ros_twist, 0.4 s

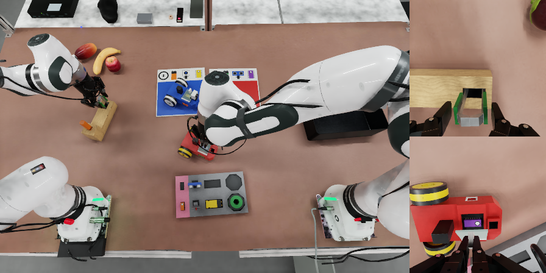R 227 32 108, -22 11 -97, -46 -89 1, 9. L 450 510 89, -3 -9 -100, 97 -26 -1, 57. Camera -56 18 936, 36 1 -93, 0 -100 -2

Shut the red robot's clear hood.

right_twist: {linear: {x: 0.033, y: -0.017, z: -0.029}, angular: {x: 0.34, y: 0.65, z: 0.01}}
right_gripper: {position: 0.000}
left_twist: {linear: {x: 0.000, y: 0.002, z: 0.005}, angular: {x: 0.01, y: 0.00, z: 0.00}}
left_gripper: {position: 0.058}
